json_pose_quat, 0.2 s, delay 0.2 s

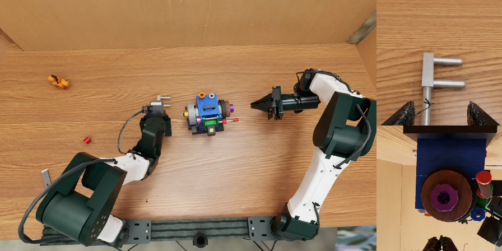R 396 -207 112, 8 94 -32, -100 7 -5, 0. L 390 132 76, 89 -5 -46, -3 -100 4, 33. Camera 62 39 785, 37 -2 -93, -3 -100 1
{"right": {"position": [0.396, -0.207, 0.112], "rotation": [0.440, -0.565, 0.583, 0.383], "gripper": 0.000}, "left": {"position": [0.390, 0.132, 0.076], "rotation": [0.026, 0.854, -0.004, 0.519], "gripper": 0.033}}

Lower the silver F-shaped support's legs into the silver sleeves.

{"right": {"position": [0.396, -0.206, 0.112]}, "left": {"position": [0.381, 0.141, 0.043], "rotation": [-0.019, 0.862, -0.022, 0.505], "gripper": 0.034}}
